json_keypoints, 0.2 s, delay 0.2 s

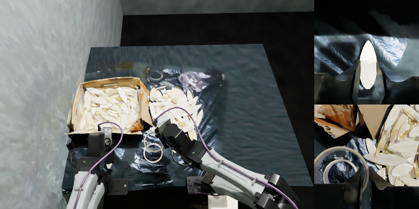R 208 -16 112, 62 52 -59, 64 -77 -1, 10. L 136 228 24, 46 -1 -89, -1 -100 1, 27. Camera -48 -10 918, 45 1 -89, -1 -100 -1
{"right": {"points": [134.0, -79.3, 182.2, 198.7, -5.1, 112.0, 217.7, -27.9, 111.8]}, "left": {"points": [80.4, 228.7, 130.4, 135.8, 204.0, 24.2, 136.2, 251.1, 23.9]}}

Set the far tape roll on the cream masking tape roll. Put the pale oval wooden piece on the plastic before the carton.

{"right": {"points": [113.0, -77.7, 166.5, 182.5, -10.9, 94.4, 194.8, -26.7, 94.4]}, "left": {"points": [80.6, 228.8, 130.4, 136.2, 217.7, 24.2, 136.4, 237.7, 24.1]}}
